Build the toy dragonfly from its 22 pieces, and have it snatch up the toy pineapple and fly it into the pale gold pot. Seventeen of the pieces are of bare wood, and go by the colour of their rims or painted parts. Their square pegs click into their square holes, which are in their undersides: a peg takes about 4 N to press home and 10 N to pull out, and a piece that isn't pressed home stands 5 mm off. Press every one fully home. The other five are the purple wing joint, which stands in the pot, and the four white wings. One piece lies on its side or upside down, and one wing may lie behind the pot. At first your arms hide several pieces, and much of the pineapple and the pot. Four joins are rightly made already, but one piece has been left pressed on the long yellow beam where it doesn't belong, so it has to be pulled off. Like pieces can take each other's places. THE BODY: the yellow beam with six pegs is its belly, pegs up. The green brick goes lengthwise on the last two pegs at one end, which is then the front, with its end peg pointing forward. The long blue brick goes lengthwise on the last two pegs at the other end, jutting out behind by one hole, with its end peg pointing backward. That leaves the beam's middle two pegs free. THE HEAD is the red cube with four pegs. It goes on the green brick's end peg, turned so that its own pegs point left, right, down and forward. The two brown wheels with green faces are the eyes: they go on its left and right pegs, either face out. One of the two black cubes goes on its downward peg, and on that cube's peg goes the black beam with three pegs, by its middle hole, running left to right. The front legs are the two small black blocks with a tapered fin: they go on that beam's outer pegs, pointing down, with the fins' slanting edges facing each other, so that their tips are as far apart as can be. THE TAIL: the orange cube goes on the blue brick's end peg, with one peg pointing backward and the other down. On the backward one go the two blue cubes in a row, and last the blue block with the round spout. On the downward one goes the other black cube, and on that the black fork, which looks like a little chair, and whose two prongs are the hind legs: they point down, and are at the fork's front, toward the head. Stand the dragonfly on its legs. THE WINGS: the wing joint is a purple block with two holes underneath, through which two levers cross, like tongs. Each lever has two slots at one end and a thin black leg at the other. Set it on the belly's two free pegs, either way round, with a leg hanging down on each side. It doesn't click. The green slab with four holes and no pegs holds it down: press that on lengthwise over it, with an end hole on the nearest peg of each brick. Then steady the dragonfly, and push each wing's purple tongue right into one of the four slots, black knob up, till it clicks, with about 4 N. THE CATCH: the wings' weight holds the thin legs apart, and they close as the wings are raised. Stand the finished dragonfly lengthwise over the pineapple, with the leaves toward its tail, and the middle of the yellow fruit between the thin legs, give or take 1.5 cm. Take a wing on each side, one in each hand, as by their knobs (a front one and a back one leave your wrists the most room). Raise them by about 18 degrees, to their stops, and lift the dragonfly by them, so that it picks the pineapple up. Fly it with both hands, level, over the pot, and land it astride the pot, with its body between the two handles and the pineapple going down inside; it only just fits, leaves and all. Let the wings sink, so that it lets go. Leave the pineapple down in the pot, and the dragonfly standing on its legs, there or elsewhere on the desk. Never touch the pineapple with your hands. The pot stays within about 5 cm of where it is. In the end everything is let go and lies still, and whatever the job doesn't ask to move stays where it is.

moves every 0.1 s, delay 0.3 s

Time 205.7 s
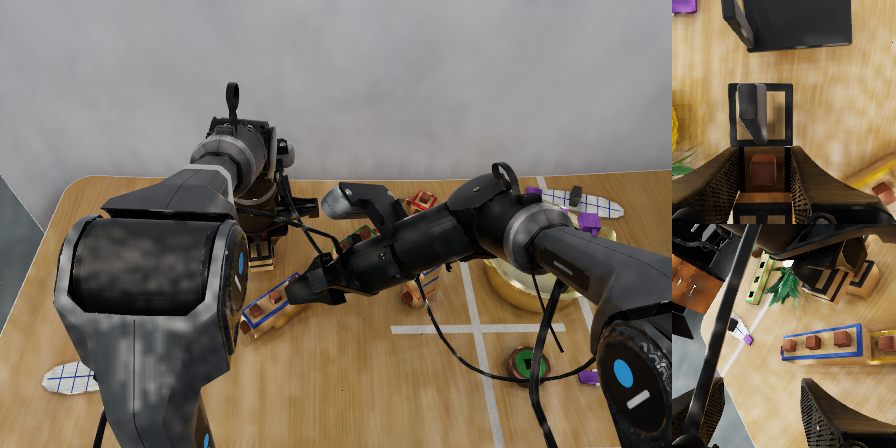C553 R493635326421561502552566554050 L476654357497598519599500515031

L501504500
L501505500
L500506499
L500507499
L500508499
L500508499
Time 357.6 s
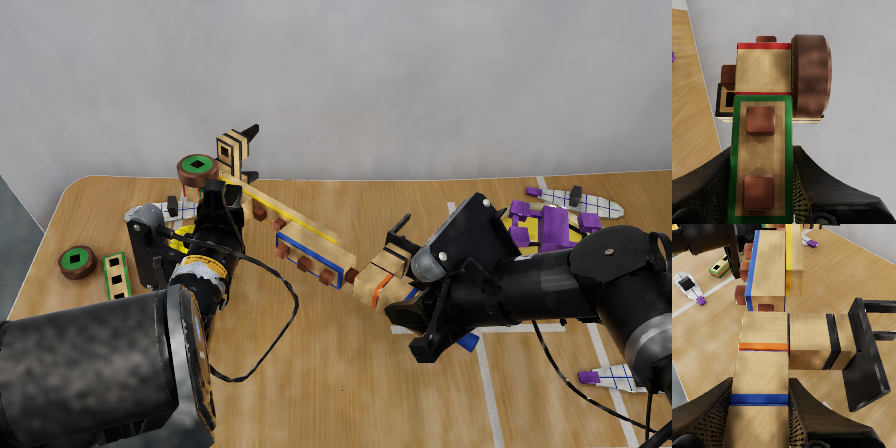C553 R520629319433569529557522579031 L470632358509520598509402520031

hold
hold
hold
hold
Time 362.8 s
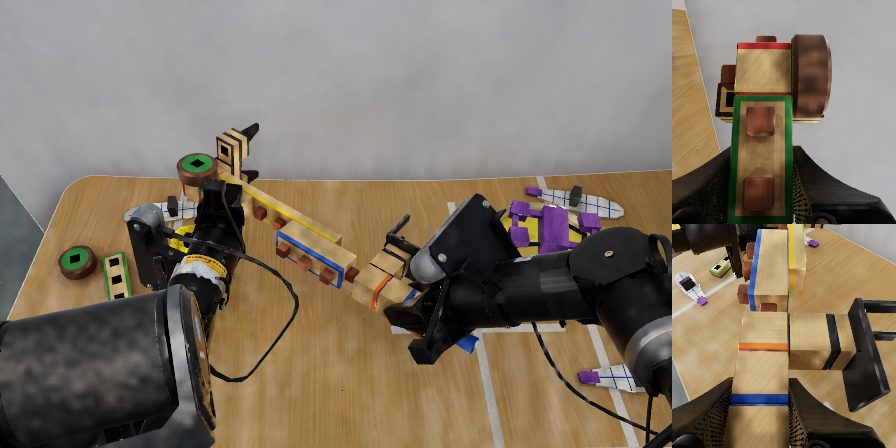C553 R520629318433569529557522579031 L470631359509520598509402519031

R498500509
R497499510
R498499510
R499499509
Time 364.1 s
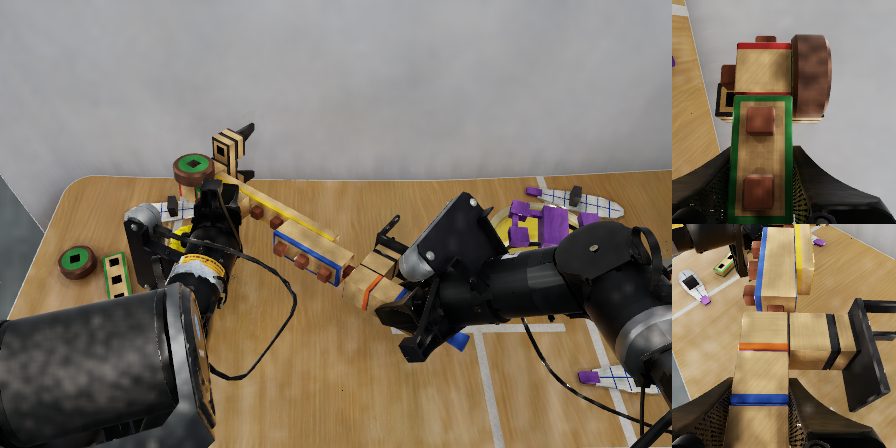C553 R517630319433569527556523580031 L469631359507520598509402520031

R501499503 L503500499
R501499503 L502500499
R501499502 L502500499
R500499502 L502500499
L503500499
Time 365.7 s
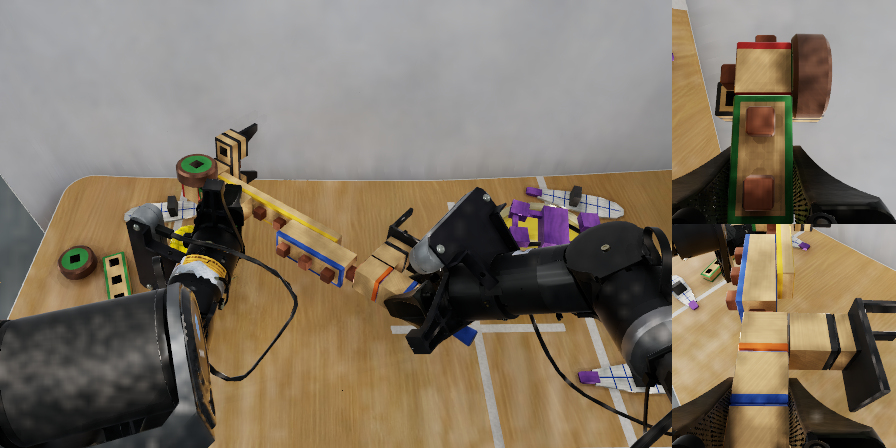C553 R520630321434569531560522577031 L470631359509520598509402519031

R498501488498496500490 L496499500
R497502488498496500490 L496499501
R497502488498496500490 L497499501
R497503489498496500490 L497500501
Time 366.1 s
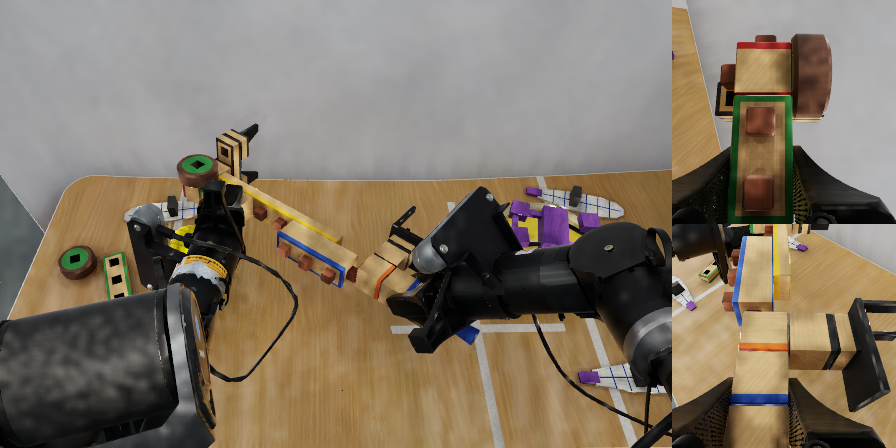C553 R521629322435568532560521577031 L470632358509520597509402520031

R498503492498497500490 L497500501
R500502496 L498500501
R501502498
hold
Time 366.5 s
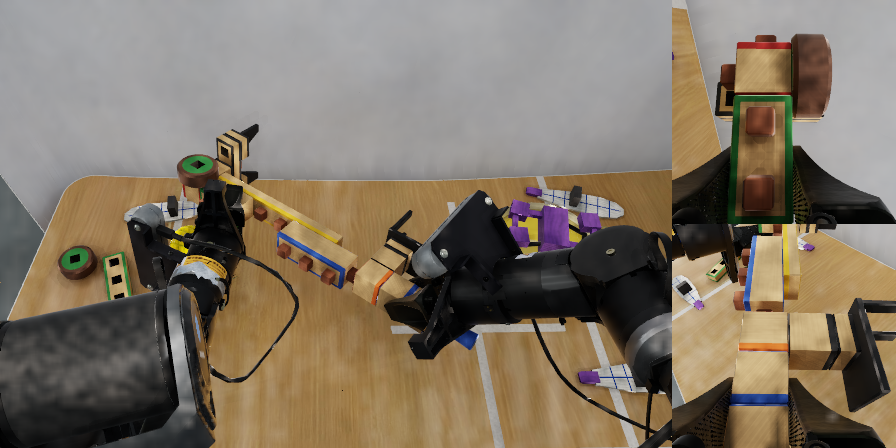C553 R520629320433568530558522578031 L470632358509520598509402519031

L498500501
hold
hold
hold
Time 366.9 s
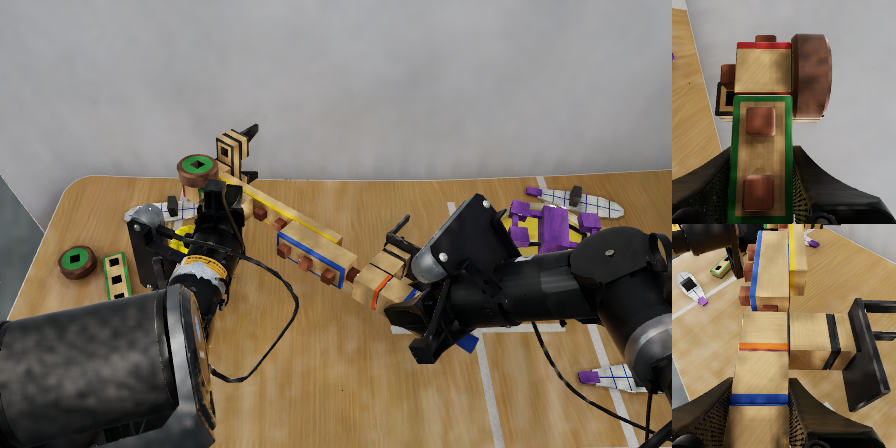C553 R520630319433568529557523579031 L470631358509520598509402519031

R501500501
R501501502
R501501503
R500501503
R500501503
R500501503
R500500503
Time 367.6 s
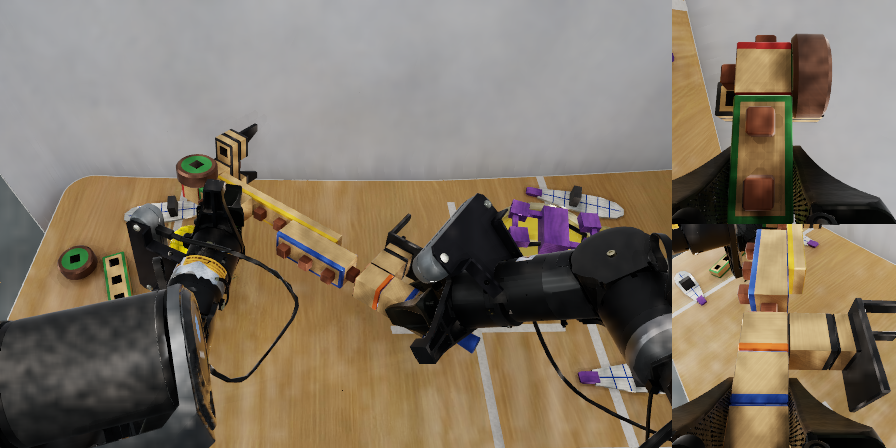C553 R520630319433569529557522579031 L470631358509520598509402519031

R500500503
R500500503
R500499502
R500499502
R500499502
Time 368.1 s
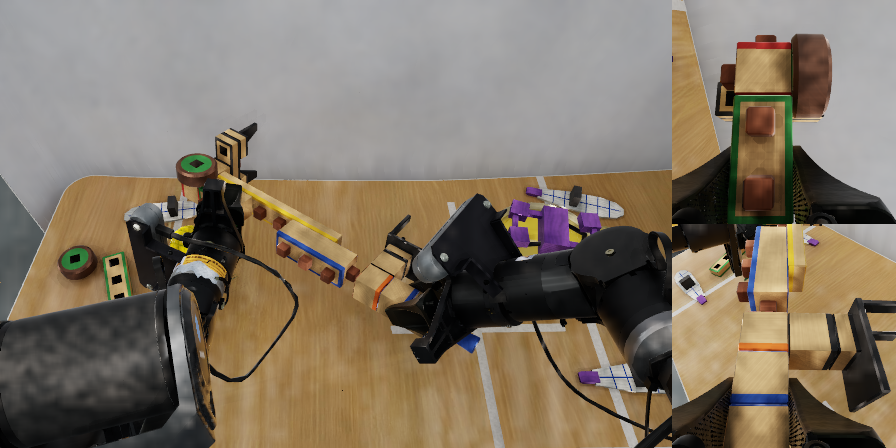C553 R520630319433569528557523579031 L470631359509520598509402519031

hold
hold
hold
hold
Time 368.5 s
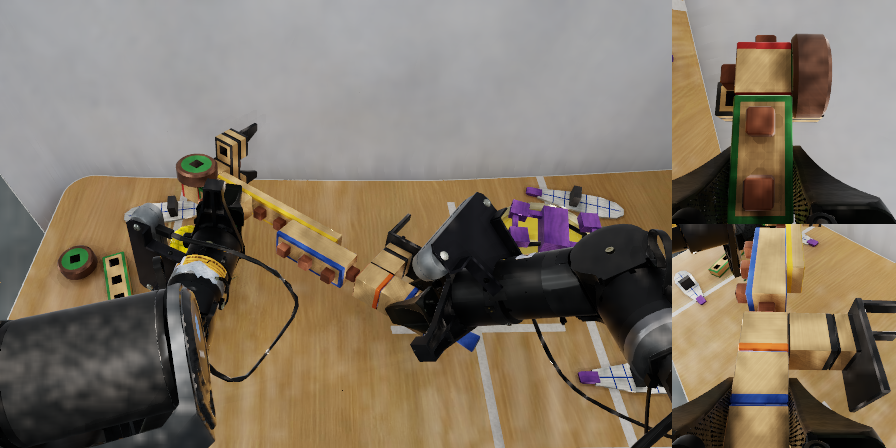C553 R520630319433569528557523579031 L470631359509520598509402519031

R500499502
R499499502
R498500503
R498500503
R497500503
R496499503
R496499503
R496499504
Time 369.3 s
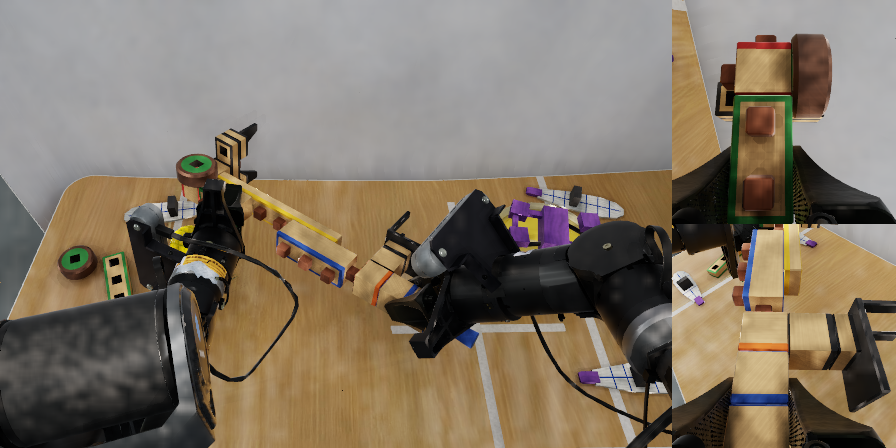C553 R520630320433569529557522579031 L470631359509520598509402519031

R495499504
R496499503
R497499501 L503500499
R498499501 L504500499
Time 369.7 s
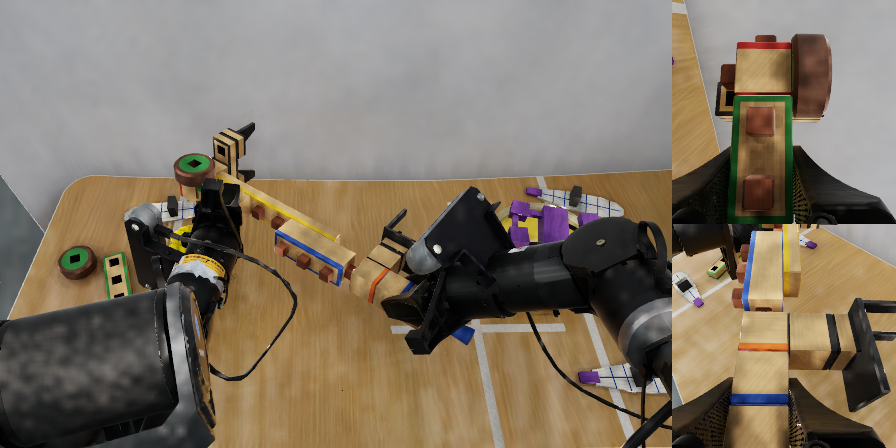C553 R519630321433569528557522579031 L469631359508520598509402519031

R498499501 L504500499
R498499501 L503500499
R498499501 L503500499
R498499500 L503500499
R498499500 L503500499
L503499499
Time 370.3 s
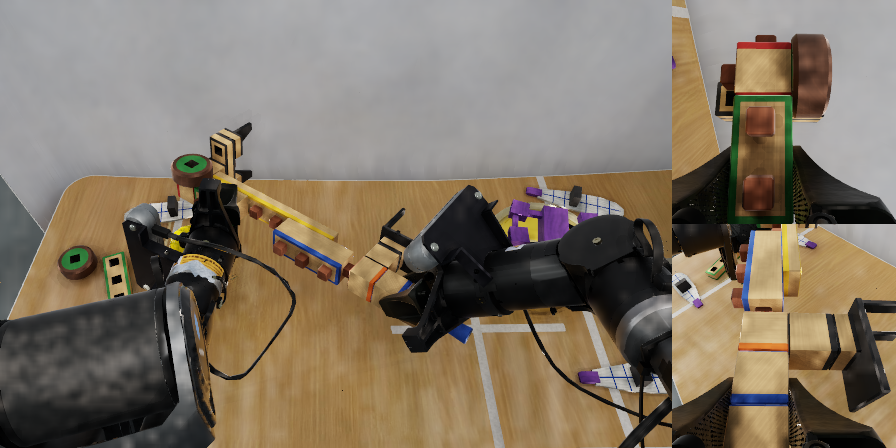C553 R519630321434569528557522579031 L468631359507520598509402520031

L503500499
L503500499
L503500499
L503500499
R503499498 L503499499
R506500495 L503500499
R507500494 L503500499
R507500493
R505499494
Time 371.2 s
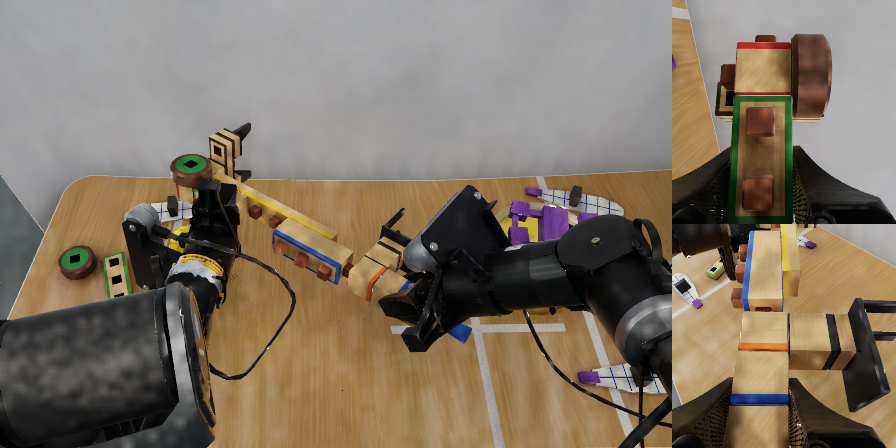C553 R519630322434569528557522579031 L468631359507520598509402520031

R504500496 L497499500
R503500496 L496498500
R503500497 L496499500
R503500497 L496499501
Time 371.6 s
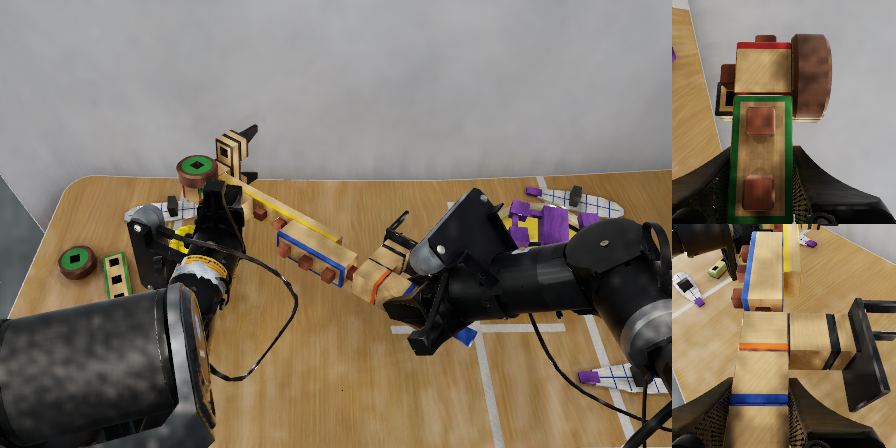C553 R520630321433569528557523579031 L470632359509521597508402520031

R503500497 L497499501
R502500496 L497499501
R501501496 L497499501
R500501497 L497499501
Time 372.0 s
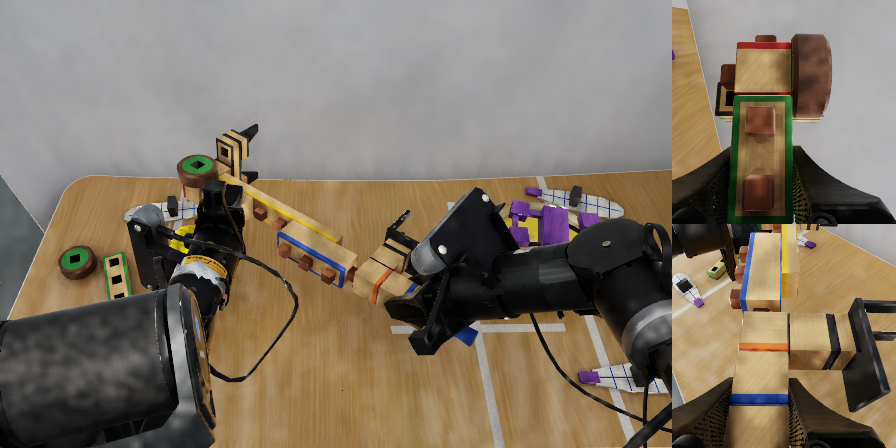C553 R520630321433569529557523579031 L470632358509520597509402520031

R500501498 L497500501
L497500501
L498500501
hold
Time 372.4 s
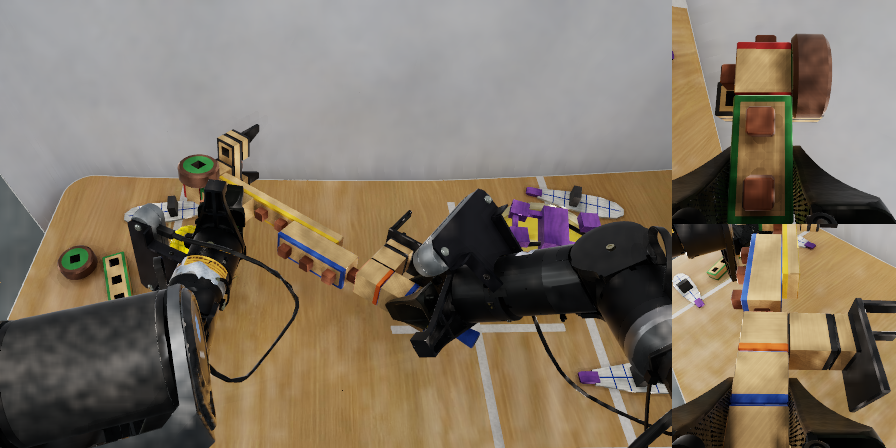C553 R520630320433568529557523579031 L470632358509520597509402520031

hold
hold
hold
hold
hold
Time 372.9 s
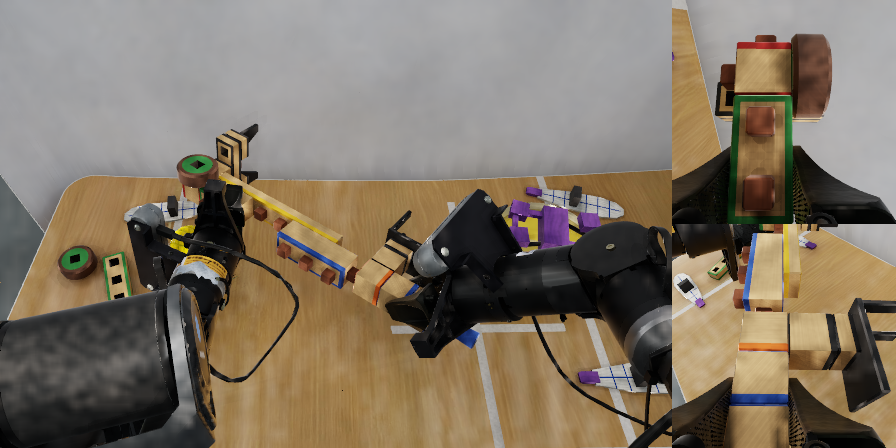C553 R520629320433568529557523579031 L470632358509520598509402520031

R500501499
R500501498
R500501498
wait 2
R500501500
hold
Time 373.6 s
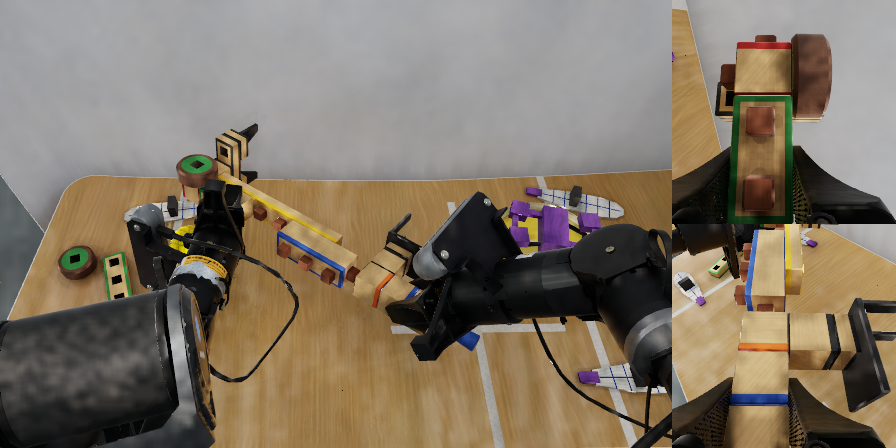C553 R520630319433569529557523579031 L470631358509520598509402519031

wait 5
R500499502
R501499502
R500499503
R499499504
R498499504
R497499505
R496498507
R496498508
R496498509
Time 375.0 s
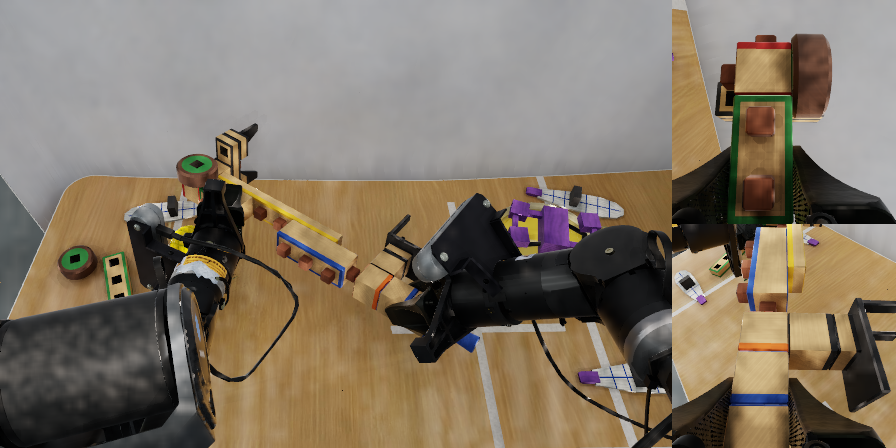C553 R520630319433569528557523579031 L470631359509520598509402519031

R496499509
R497499508
R498499507
R499499506
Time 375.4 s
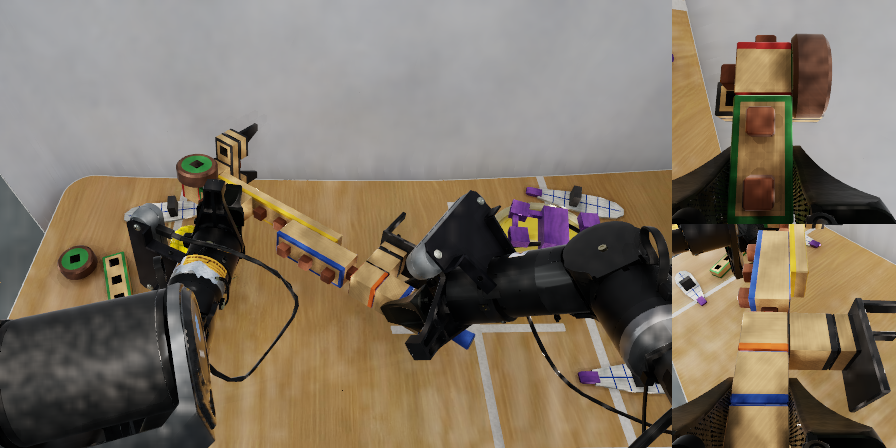C553 R519630320433569528556522580031 L470631359508520598509402519031

R499499506
R499499505 L502500499
R499498503 L502500499
R499499502 L502500499
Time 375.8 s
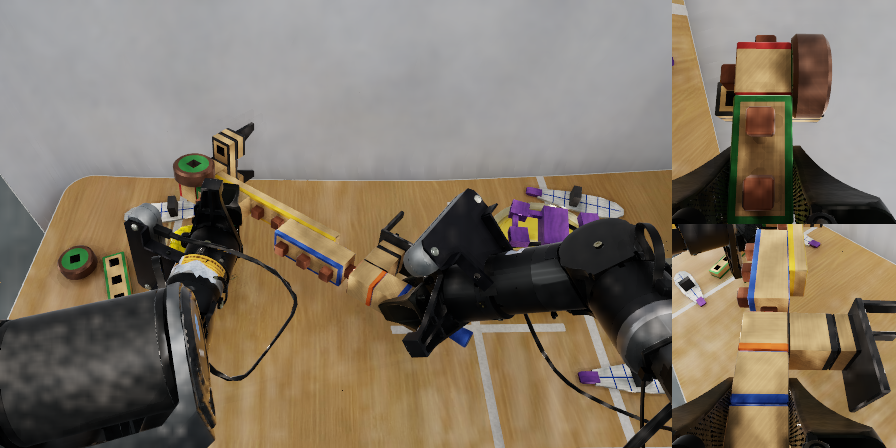C553 R518630320433569528556523579031 L469631359507520598509402519031

hold
hold
hold
hold
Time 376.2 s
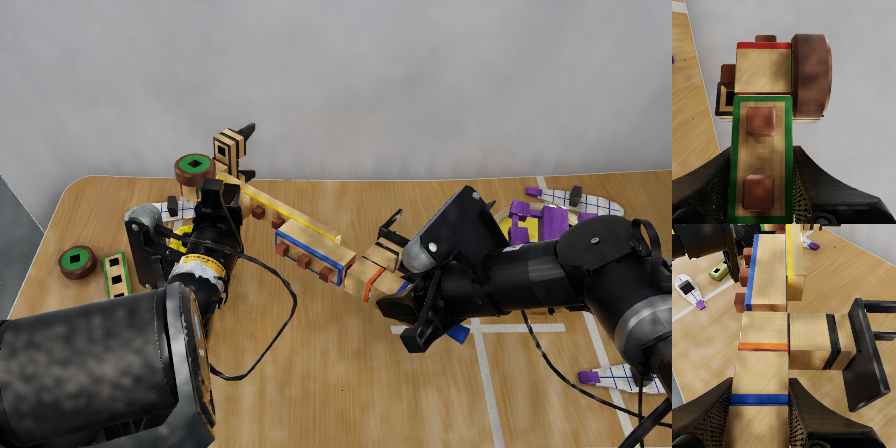C553 R518630321433569528557523579031 L469631359508520598509402519031

R499500502501500500490 L502500499
R497499503502499500490 L505500500500501500490
R495498505 L507500499500503500490
R494497506502500501490 L509501498499504500490
R495496506 L509501498499504500490
R496495505500501500490 L510501498499504500490
R497496505501500501490 L509500498500503500490
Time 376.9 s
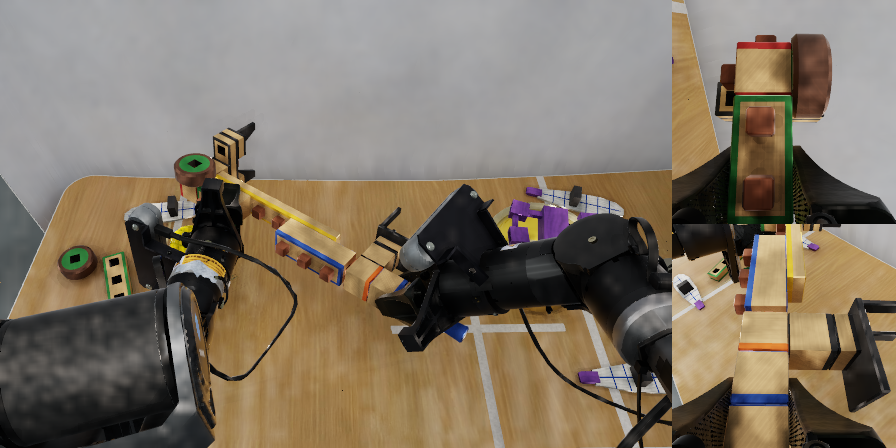C553 R517630322433569528556522580031 L469631359508520598509402519031

R498497504501499502490 L509500498500503500490
R499498504502500503490 L510500498500504501490
R498499503503500504490 L510500498500504501490
R498498502502502503490 L511500498500504501490
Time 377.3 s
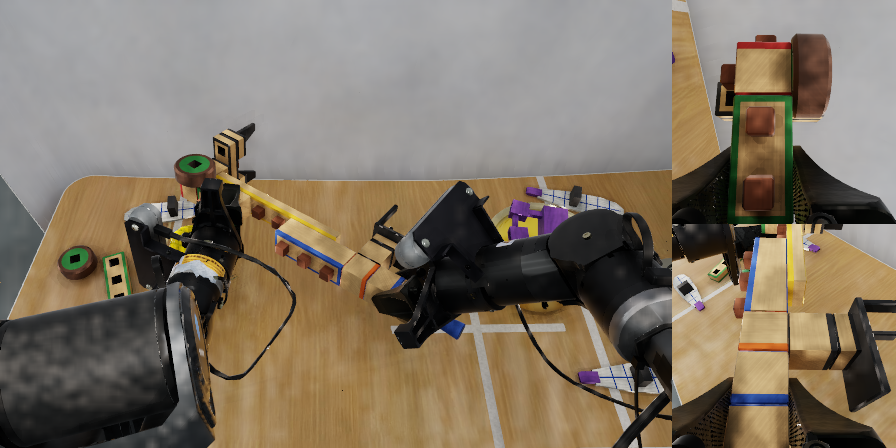C553 R517630322433569528556522580031 L469631359508520598508402520031

R497498501502503502490 L510501498500504500490
R497496502501503501490 L509501498499503500490
R497495503500503500490 L508501498
R497495503501502500490 L508501498
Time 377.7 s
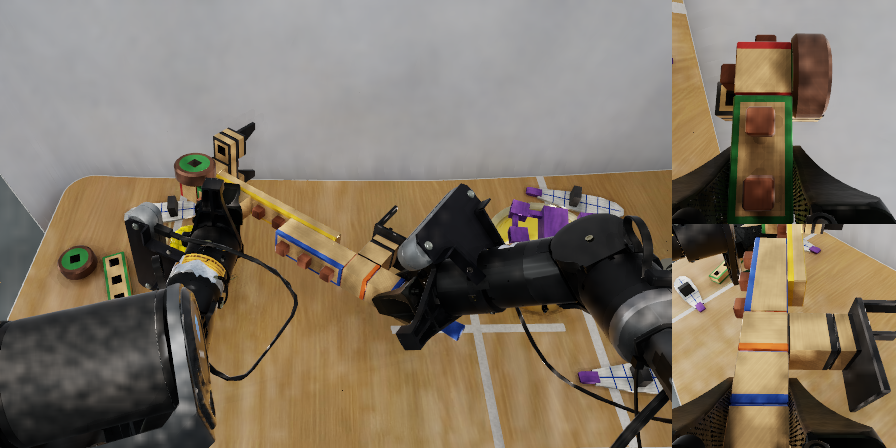C553 R517630322432568528556523580031 L469631359508520598510402519031

R498495504501500501490 L508500498
R500497502501499500490 L502498500501500499490
R501500499501498499490 L495498502501498499490
L496498501
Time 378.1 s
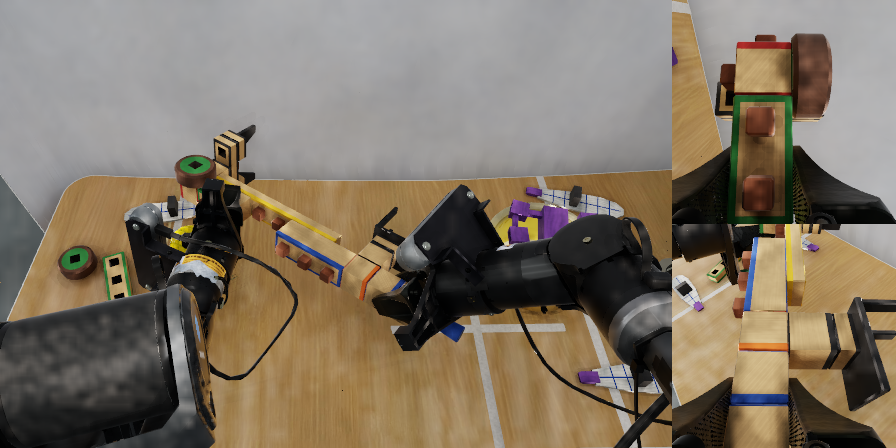C553 R517630322433569528557523579031 L469632359508521597509403521031

L497498501
L497498501
L496498501
L496498501
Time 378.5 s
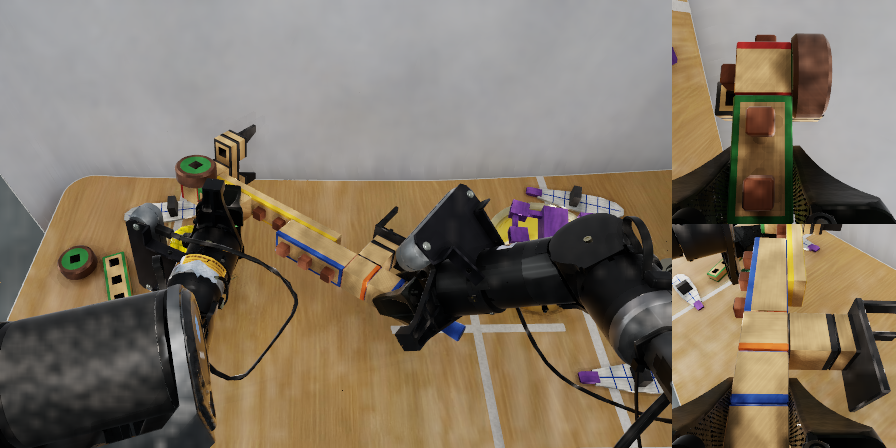C553 R517630322433569528556522580031 L469632359508521597509403521031

L496498501
L497498501
L497498501
L497498501
L497498501
L497498501
L498499501
L498499501
L498499501
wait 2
L500499500
R500500500
R500500500500500500520
R500500500500500500520
R500500500500500500513
hold
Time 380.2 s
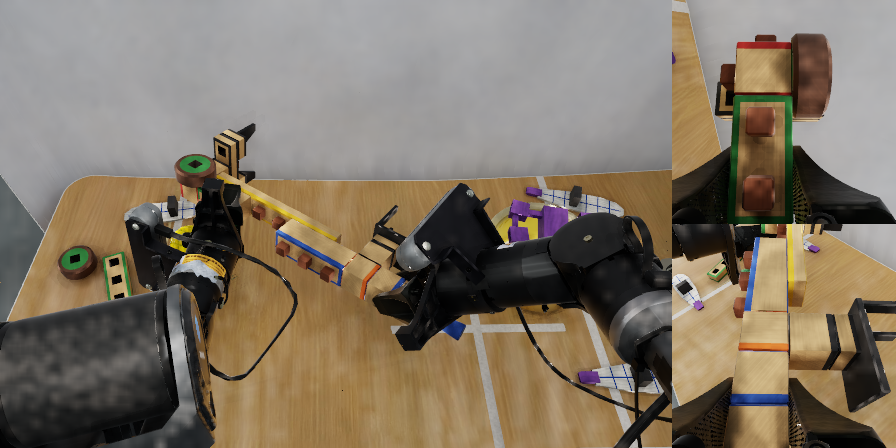C553 R517630322433569528556521580034 L469632359508521597509402520031

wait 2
R500497501
R501494501
R502486502 L503500501499501502490
R502480502 L505499501498502505490
R510477504498503500500 L509498502495503510490
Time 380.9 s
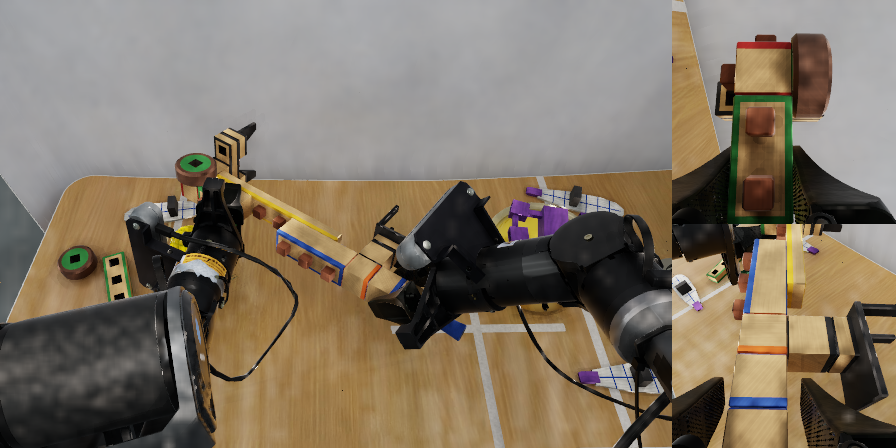C553 R517629323433568529556520580050 L470631359508520598509402520031

R518476506498507499500 L512497503493504515490
R529482509498512497500 L516496502491506520490
R535487511498516496500 L517495500490507523490
R534495509498516496500 L518493495490508524490
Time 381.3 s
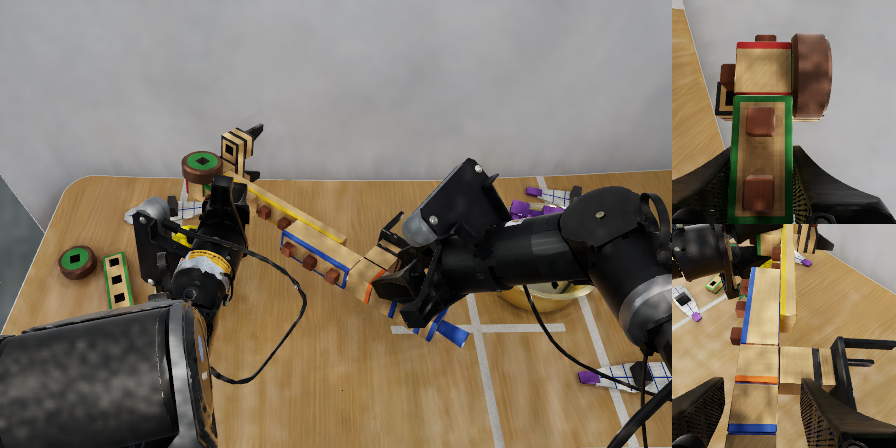C553 R519623326434568531558520579050 L472631359509524597516404522031

R531499507499514496500 L518492492489509524490
R520500503500509497500 L518490488489509522490
R511499500500504498500 L518489485489510522490
R506498499 L518489481489511521490
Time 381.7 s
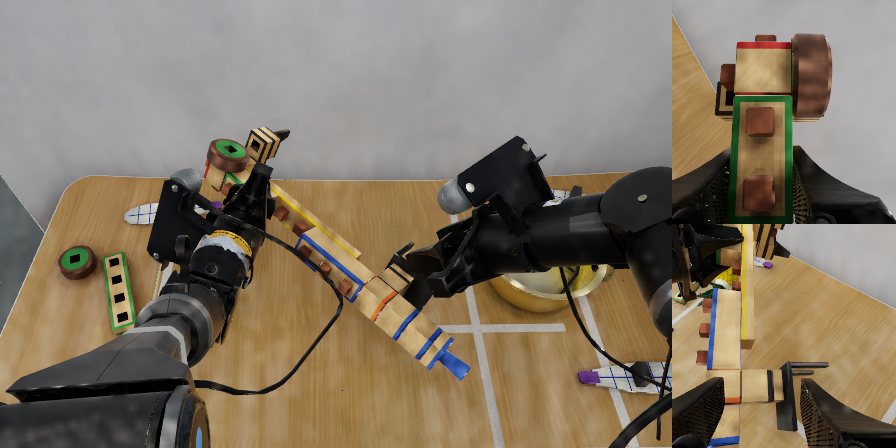C553 R529619330441570540571520568050 L478628358511536593541414528031

R504499499 L517489478489512521490
R503499498 L517491481488513521490
R502499498 L517493485487515522490
R502499498 L519500496485516522490
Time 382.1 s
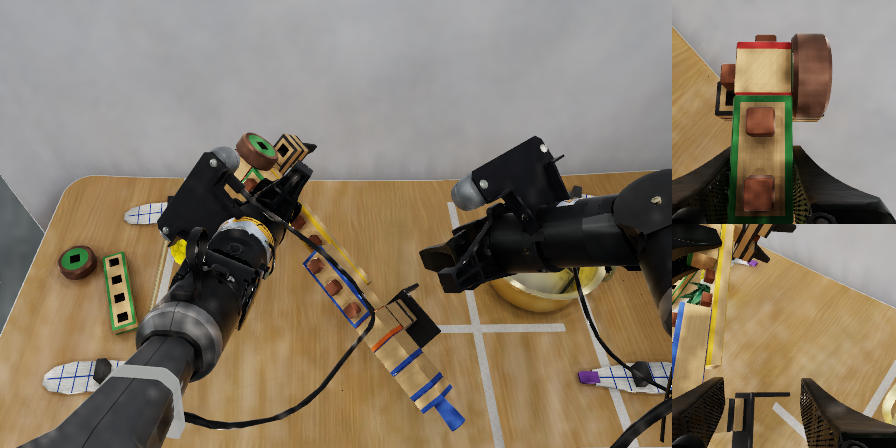C553 R532620331444571542574520564050 L485624353512548587563428531031

R501499498 L521505506483516522490
L523514517482516524490
L523522524481517526490
L523527525481517527490
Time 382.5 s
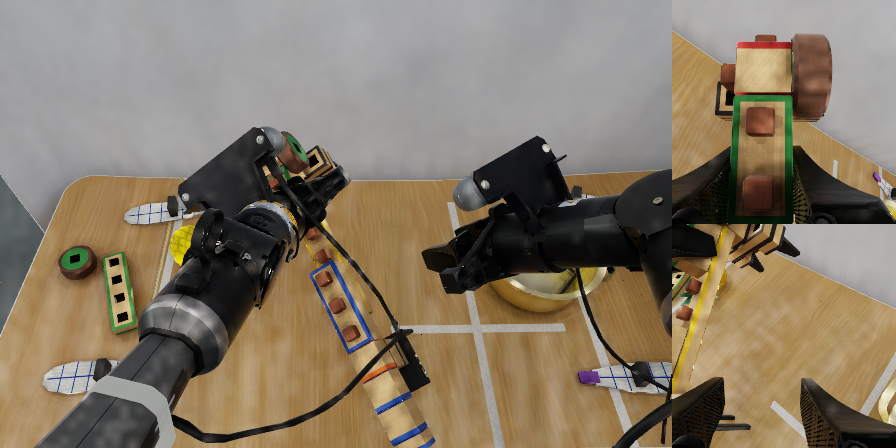C553 R532619331445572543575519564050 L492621349514562577582448526031

L522529524481517528490
L518530518484515525490
L514530514486512522490
L507528507490509516490
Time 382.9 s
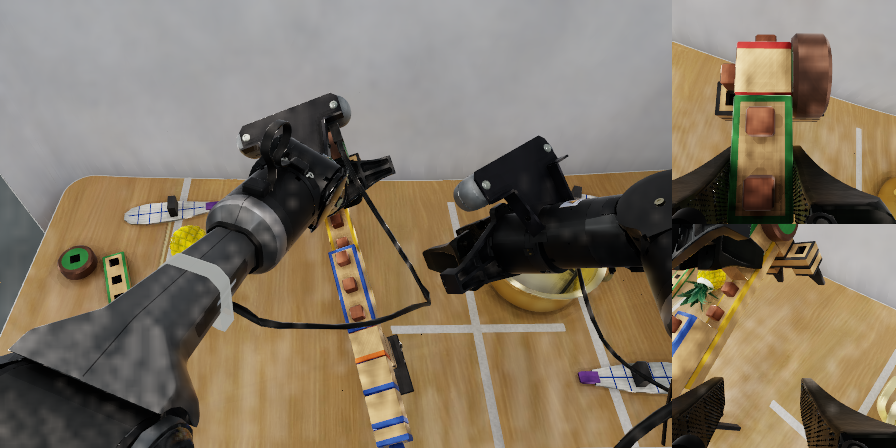C553 R533619331445572543575519564050 L502626357510578562595474517031

L502526504493506512490
L496521501496503509490
L494518500497502507490
L494513500498501505490
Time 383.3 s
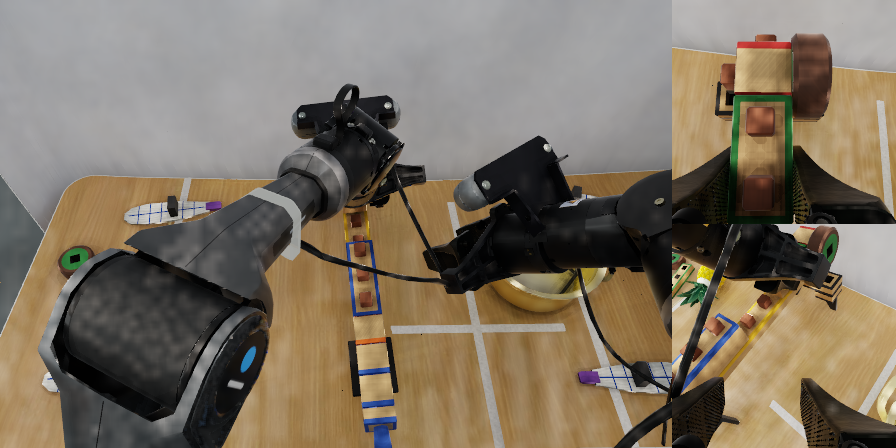C553 R533619331445572543575519564050 L509634362503586551599492507031

L494512499498501504490
L494510498497501505490
L493509498497501505490
L493509498497501505490
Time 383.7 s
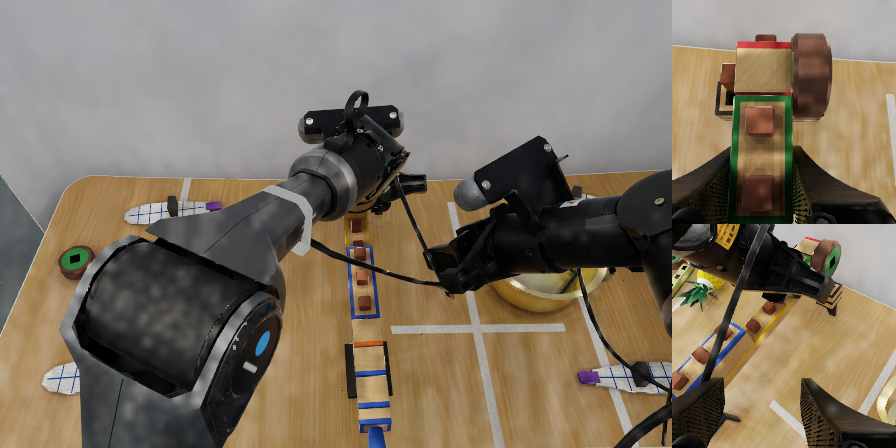C553 R533619331445572543575519564050 L509637362502586551600495505031

L493508498498501505490
L493507498498501504490
L494505497498501503490
L496503498
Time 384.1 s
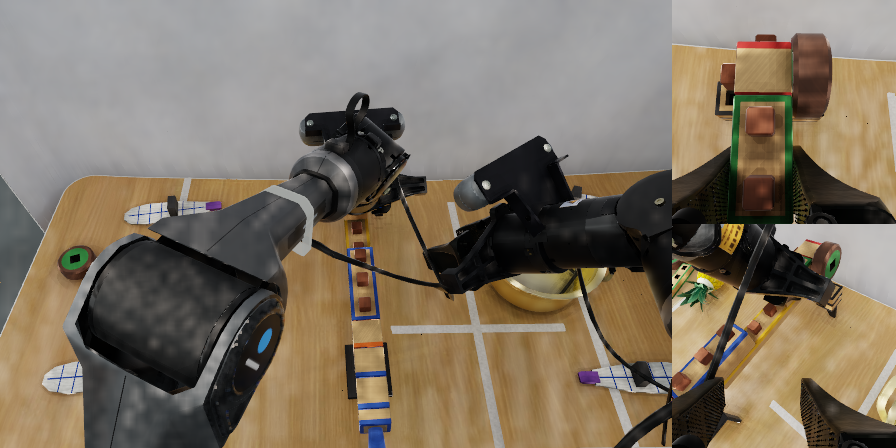C553 R533619331445572543575519564050 L509638362502586550600495505031

L497502498
hold
hold
hold
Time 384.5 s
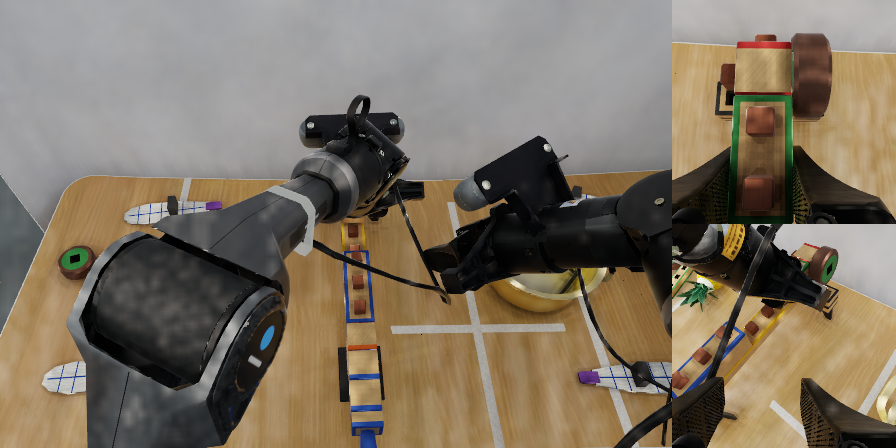C553 R533619331445572543575519564050 L508639362500587549600498504031

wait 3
L501502500
L501504500
L501506500
L501506501
L502505502
L502503503
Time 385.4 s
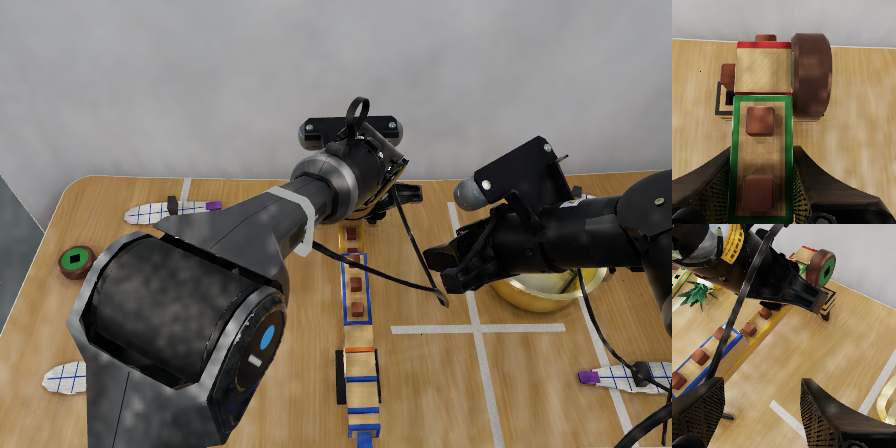C553 R533619331445572543575519564050 L508640361499588548600499503031

L501502503
L501502503
L502502502
L502502502
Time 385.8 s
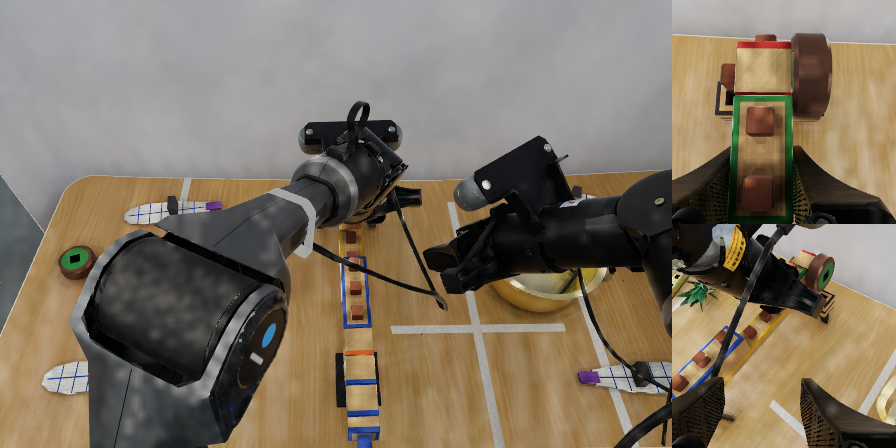C553 R533619331445572543575519564050 L508642361499588548600499503031

L501502502
L501502502
hold
hold
hold
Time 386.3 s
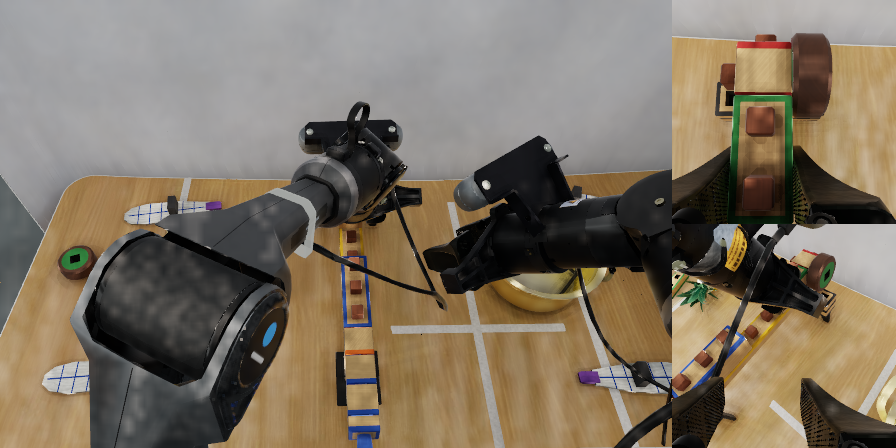C553 R533619331445572543575519564050 L508642361499587549600499503031

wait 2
L500501500
L500500500500499500520
L500500500500499500520
L500500500500499501513
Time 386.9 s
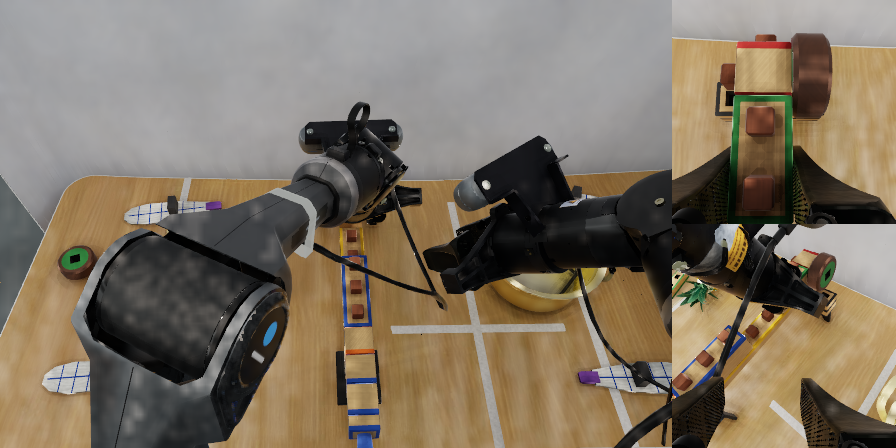C553 R533619331445572543575519564050 L508642362499587549600499503031

hold
hold
hold
R505505502498504499500 L500496498
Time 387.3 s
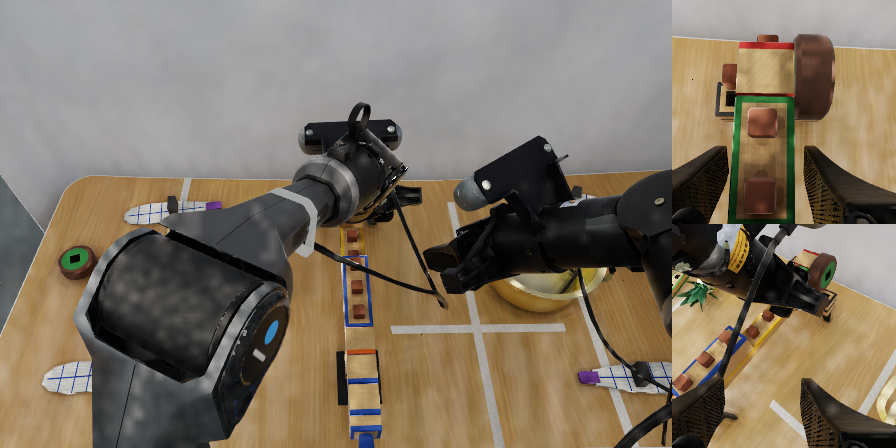C553 R533619331445572543575519564050 L508642362499587549600498505049

R511509504496508498500 L500492497
R526518509493517494500 L500484495
R538525513491525491500 L501477494
R554529519491534489500 L493469494500497498500
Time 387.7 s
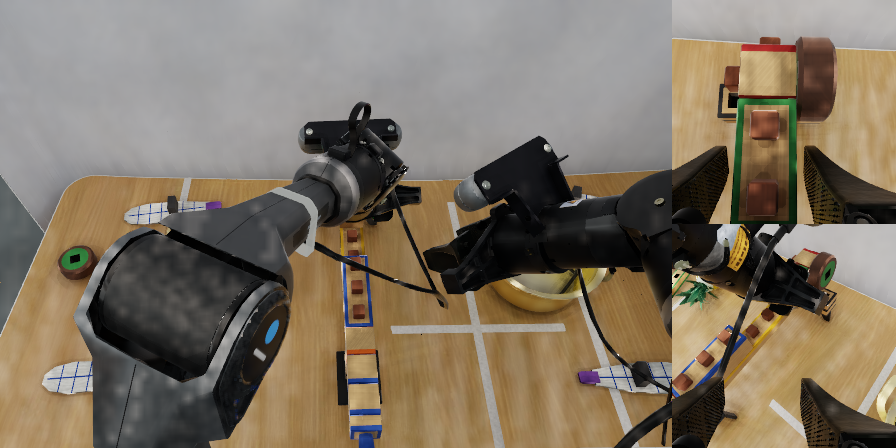C553 R533620331446572543575519563050 L508642362498587549600499505049

R564532521492540487500 L486464494500494496500
R569527524497543488500 L468467496500486492500
R571520527502544488500 L453471499499480490500
R561510527507538491500 L437482499497475488500
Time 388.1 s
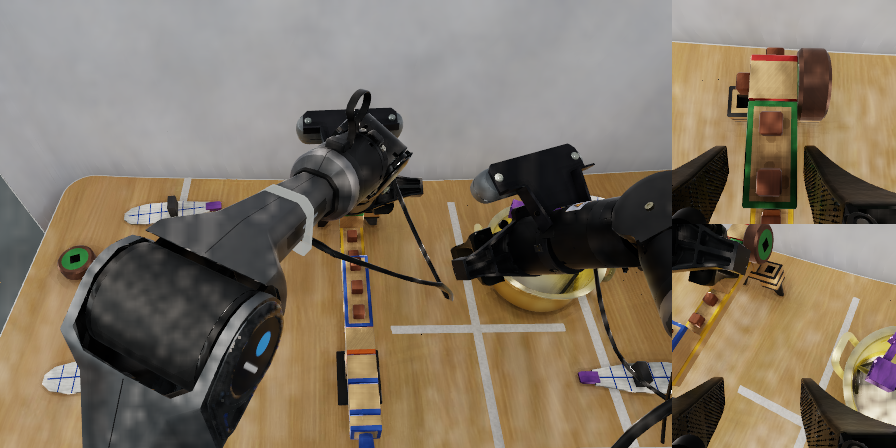C553 R545625334466581549591515538050 L507636361497587549600499507049

R551504526510532493500 L428490498496473487500
R534501520509521495500 L428498494497474487500
R522501515508514497500 L433502492498476488500
R511502509504506498500 L449504490499482490500
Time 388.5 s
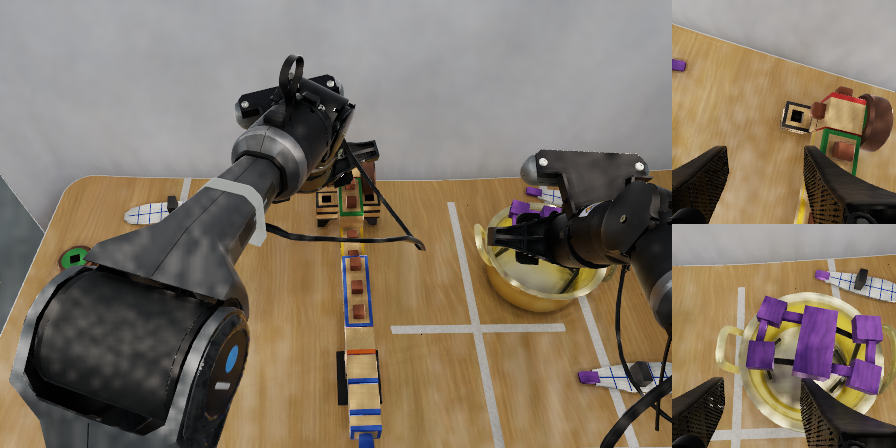C553 R566630342502582557600503493050 L490628362495589546595490530049

R504504505502502499500 L462505490499487492500
R501505503 L480502493500493495500
R500505502 L493499496501498497500
R500505502 L499498498
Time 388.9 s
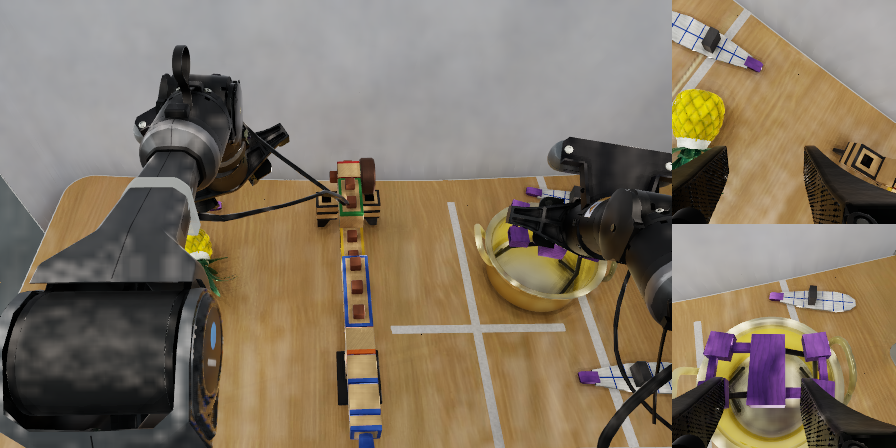C553 R574630346514577562597501476050 L468630360494591541581481555049

R500505502 L501497498
R500504502 L501497499
R500502501 L501497499
L501498499
